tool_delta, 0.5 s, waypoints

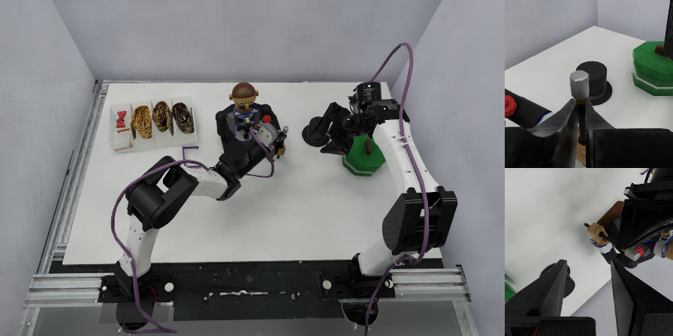R 207 763 529, -45 80 41, -77 -57 28, 53. L 112 796 576, 73 -15 66, 67 3 -74, 8. Camera 962, 2 87 50, 100 -3 0

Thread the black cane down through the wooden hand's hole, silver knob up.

R500500500500500500499 L511500501501504503497
